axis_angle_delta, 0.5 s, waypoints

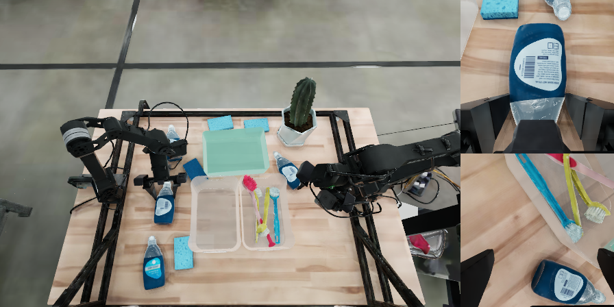R -44 -234 170, -7 34 -94, 54 80 25, 79. L -8 263 19, -69 -6 -72, -7 100 -1, 63. Camera -255 13 928, 42 1 -91, 0 -100 -1

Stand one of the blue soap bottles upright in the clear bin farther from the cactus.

right position: 0.0 0.0 0.0; rotation: 0.85 -0.40 -0.34 0.1; gripper: 7.9
left position: -0.3 -2.8 9.0; rotation: -0.79 -0.14 -0.60 30.3; gripper: 4.5
